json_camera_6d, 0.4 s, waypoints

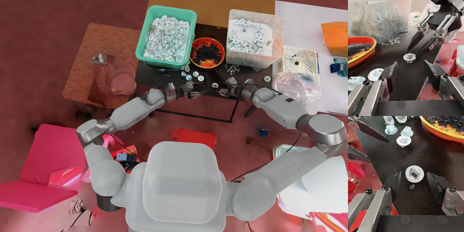R 247 -171 1248, -57 -29 77, 69 -67 26, 47. L 168 -162 1226, 89 -24 39, 37 87 -31, 46. Camera 1139, 1 -34 -94
{"right": {"position": [0.247, -0.171, 1.248], "rotation": [-0.441, -0.683, -0.583, 0.694, -0.671, 0.261], "gripper": 0.047}, "left": {"position": [0.168, -0.162, 1.226], "rotation": [0.270, -0.422, -0.866, 0.374, 0.874, -0.309], "gripper": 0.046}}

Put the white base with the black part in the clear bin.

{"right": {"position": [0.239, -0.175, 1.262], "rotation": [-0.441, -0.683, -0.582, 0.696, -0.670, 0.258], "gripper": 0.043}, "left": {"position": [0.168, -0.162, 1.226], "rotation": [0.267, -0.421, -0.867, 0.374, 0.874, -0.309], "gripper": 0.047}}
